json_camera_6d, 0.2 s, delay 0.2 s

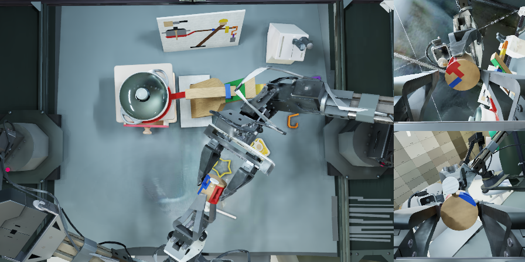R 30 113 571, -57 82 -6, -74 -47 48, 46. L 21 126 570, 45 -88 -16, 32 -1 95, 60. Camera 848, 1 -5 -100
{"right": {"position": [0.030, 0.113, 0.571], "rotation": [-0.369, -0.319, -0.873, -0.736, -0.472, 0.484], "gripper": 0.046}, "left": {"position": [0.021, 0.126, 0.570], "rotation": [0.835, 0.475, -0.277, 0.322, -0.013, 0.947], "gripper": 0.060}}

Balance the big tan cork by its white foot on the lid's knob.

{"right": {"position": [0.030, 0.113, 0.571], "rotation": [-0.368, -0.319, -0.873, -0.737, -0.473, 0.483], "gripper": 0.002}, "left": {"position": [0.025, 0.114, 0.566], "rotation": [0.831, 0.480, -0.280, 0.325, -0.012, 0.946], "gripper": 0.061}}
